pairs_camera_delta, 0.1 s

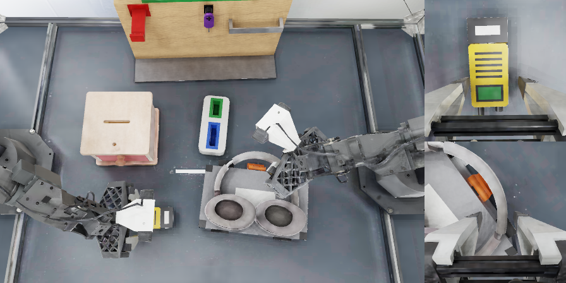R 147 50 719, -23 14 96, 64 -72 26, 40. L -172 179 736, 35 28 90, 1 95 -30, 62. Camera 792, 1 -30 -96

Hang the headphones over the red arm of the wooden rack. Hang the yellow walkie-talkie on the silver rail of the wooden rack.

R: position x=+4 y=+1 z=+15 rotation rx=+0.0 ry=+1.6 rz=+0.4 grip=-1 | L: position x=+3 y=-1 z=+11 rotation rx=+0.1 ry=-0.7 rz=-1.0
